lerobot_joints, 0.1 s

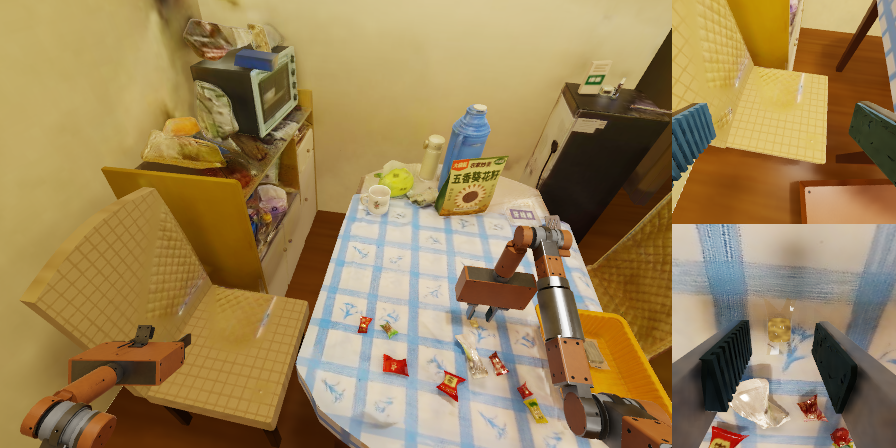R joints 134 -81 -86 -62 4 107 1, 527 -376 46, 0 1 -100, -16 -99 -1, 40. L joints -68 -85 109 -138 17 71 -17, 409 380 127, 73 -1 -68, -1 -100 0, 88. Torso joints 196. Base. Camera 60 2 791, 74 0 -67, 0 -100 0
{"right_j1.pos": 134.2, "right_j2.pos": -81.5, "right_j3.pos": -85.8, "right_j4.pos": -61.8, "right_j5.pos": 3.8, "right_j6.pos": 106.7, "right_j7.pos": 1.1, "right_grip.pos": 45, "left_j1.pos": -68.5, "left_j2.pos": -85.4, "left_j3.pos": 109.2, "left_j4.pos": -137.9, "left_j5.pos": 16.5, "left_j6.pos": 71.1, "left_j7.pos": -16.9, "left_grip.pos": 100, "t1.pos": 196.0, "forward.pos": 0.0, "left.pos": 0.0, "turn_left.pos": 0.0}

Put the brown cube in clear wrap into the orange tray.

{"right_j1.pos": 133.5, "right_j2.pos": -81.5, "right_j3.pos": -85.6, "right_j4.pos": -60.7, "right_j5.pos": 3.8, "right_j6.pos": 104.9, "right_j7.pos": 1.4, "right_grip.pos": 45, "left_j1.pos": -68.5, "left_j2.pos": -85.4, "left_j3.pos": 109.2, "left_j4.pos": -137.9, "left_j5.pos": 16.5, "left_j6.pos": 71.1, "left_j7.pos": -16.9, "left_grip.pos": 100, "t1.pos": 196.0, "forward.pos": 0.0, "left.pos": 0.0, "turn_left.pos": 0.0}
